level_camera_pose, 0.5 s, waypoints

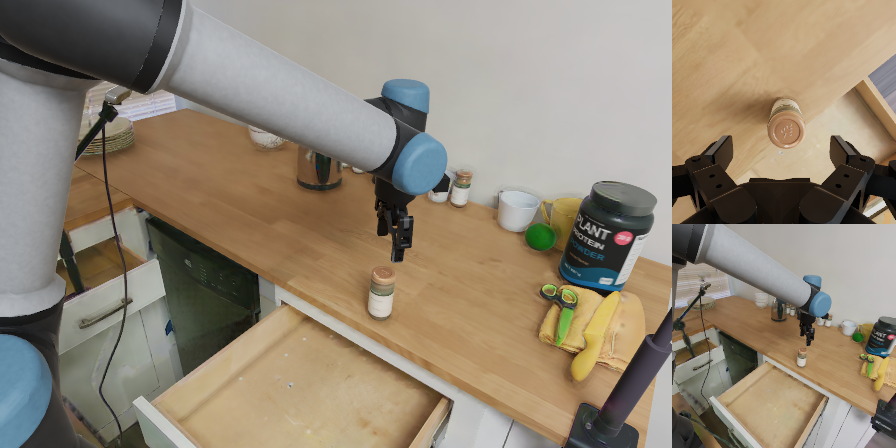R 117 460 693, 0 100 0, 20 0 -98, 85. Camera 630, 2 51 86, 100 -3 0
R529615423500600500520500402085

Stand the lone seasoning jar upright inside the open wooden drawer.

R528633421500600500520500402085
